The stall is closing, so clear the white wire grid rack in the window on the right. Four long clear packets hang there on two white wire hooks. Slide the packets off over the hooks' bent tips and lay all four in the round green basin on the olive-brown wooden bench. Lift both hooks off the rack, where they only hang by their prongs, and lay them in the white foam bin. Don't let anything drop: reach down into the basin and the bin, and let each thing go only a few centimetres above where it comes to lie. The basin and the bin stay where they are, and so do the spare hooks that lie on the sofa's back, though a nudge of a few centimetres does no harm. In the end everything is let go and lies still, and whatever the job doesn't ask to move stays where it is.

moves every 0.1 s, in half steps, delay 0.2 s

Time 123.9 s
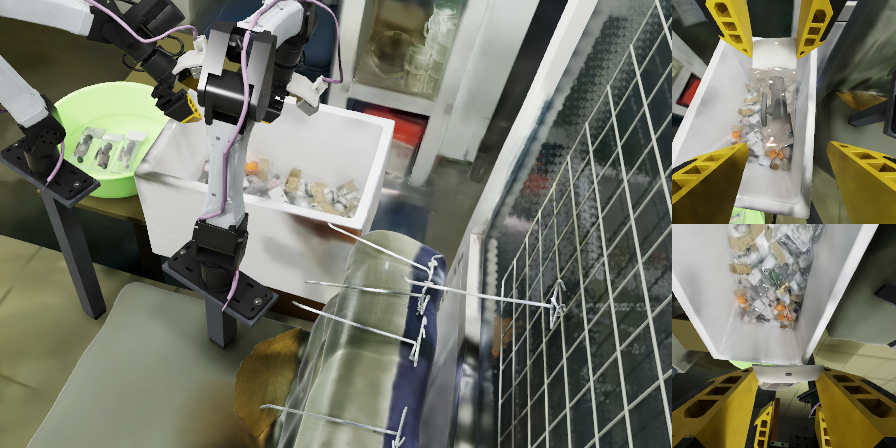C550 R487713497475597508487505401055 L459703493571570492492497400078

R482492476487504508500 L507470500504502491500
R483492475487504508500 L507470500504502491500
R484492477487504508500 L507472500504502491500
R486494481491502506500 L504478498503502492500
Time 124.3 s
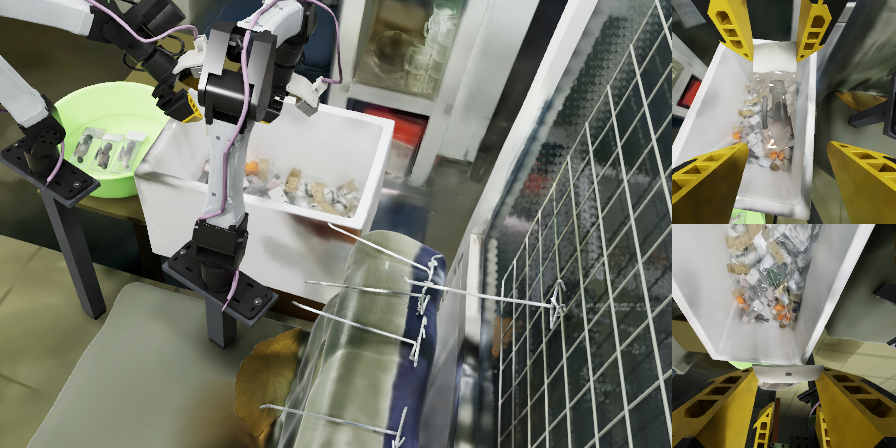C550 R487712496475597507486504401055 L460702493571570492491498400078

R490498486492500504500 L502484497502502494500
R493500493 L502490497
R497500498 L502496497
hold
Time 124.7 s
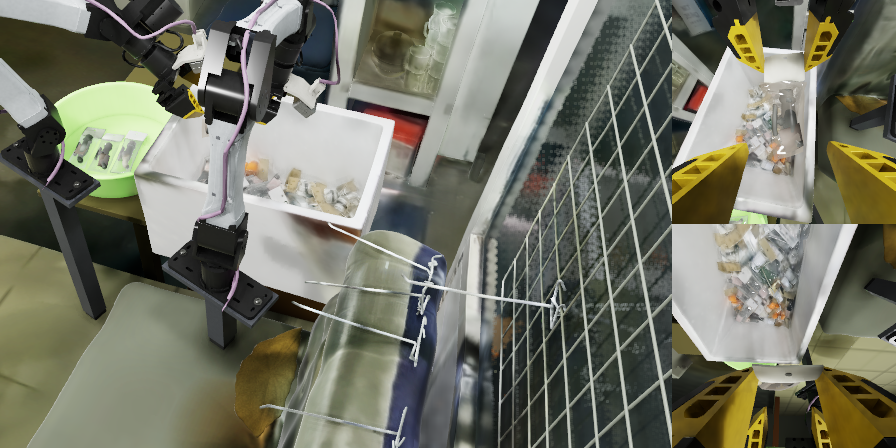C550 R486712494474596503485499401055 L460699493573568493491500400078

hold
hold
hold
L512512496
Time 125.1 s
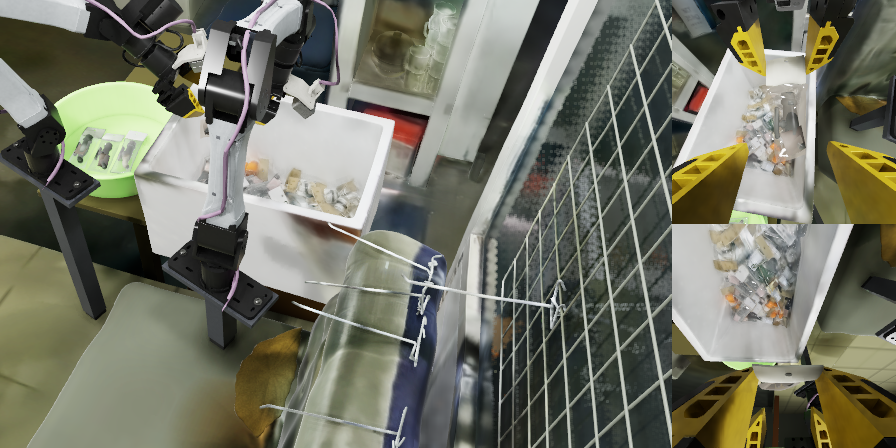C550 R485712493472596502485498401055 L460699493574567493491500400078

L525522495
L534534496
L533542500
L527540506499494504500
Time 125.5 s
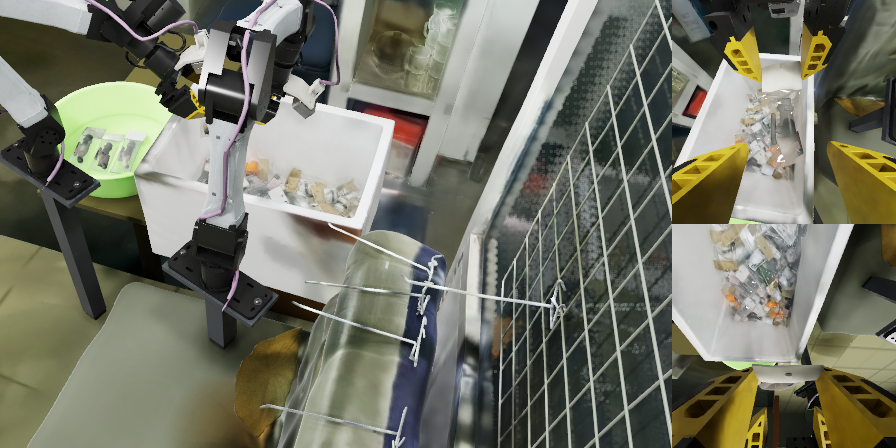C550 R485712493472596502485498401055 L463699492575566491488500401078

L519536508499492504500
L513534509499492504500
L509534508501492506500
L507536507501492506500
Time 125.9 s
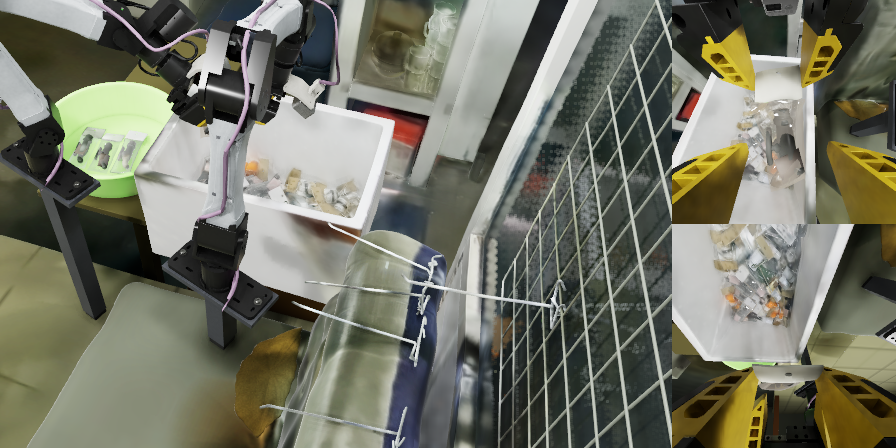C550 R485712493472596502485498401055 L468702491575565490487499401078

L506540506500494507500
L506542506500494507500
L503542507501494510500
L497536505501494510495
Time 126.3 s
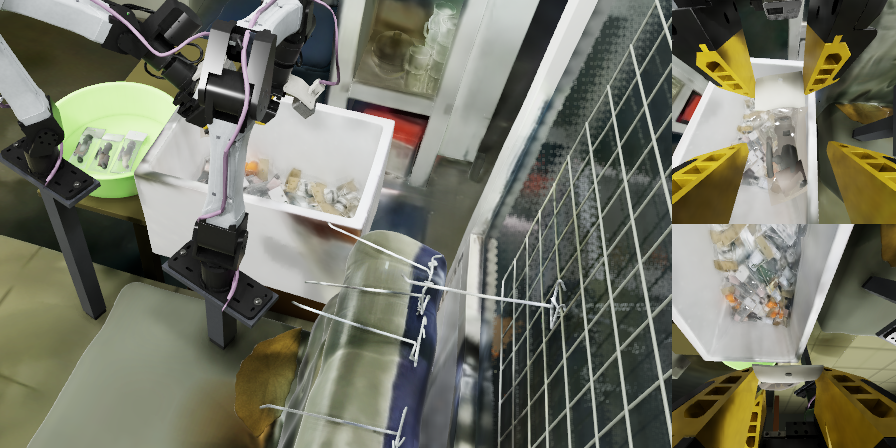C550 R485712493472596502485498401055 L471703491576564490488500401078

L494532506501494510495
L491528506500494507490
L491528506500494507490
L490528508500494507490
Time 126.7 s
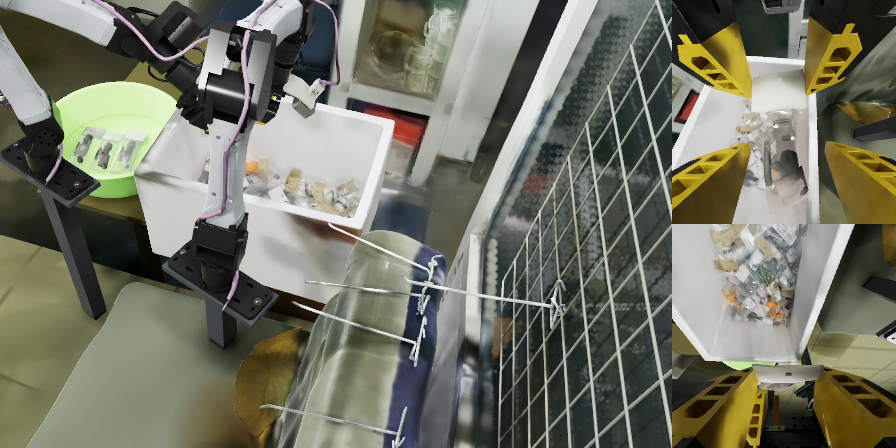C550 R485712493472596502485498401055 L472704491576565490488500401072

L488530507501494510490
L489528505499494509490
L492520504500496507490
L496512502499498504490
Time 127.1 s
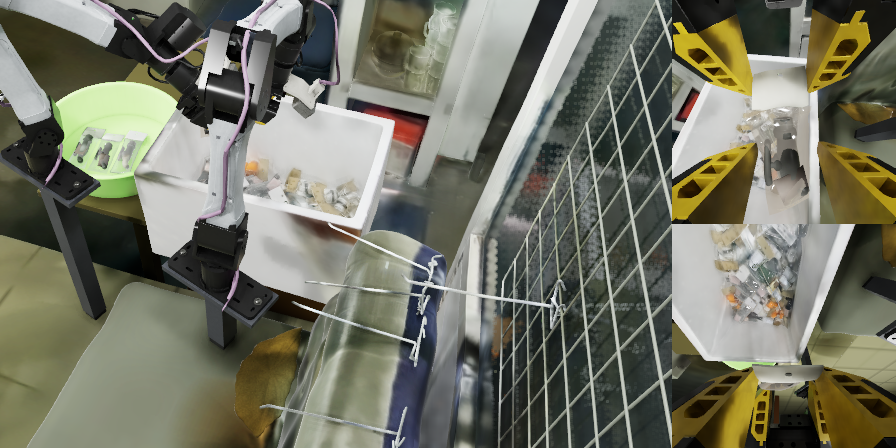C550 R485712493473596502485498401055 L472705491576565491489500401058

L499504502502500501490
L498502499500500500490
L498500499500500500490
L498500496498502499490
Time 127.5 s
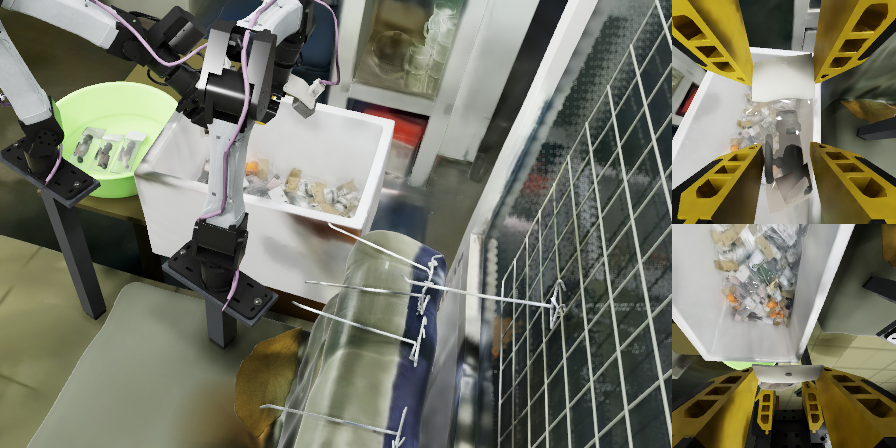C550 R485712493472596502485498401055 L471707492574567493491500400042

L498500496500502500490
L498500496500502500490
L498500496500502500490
L498500496500502500495
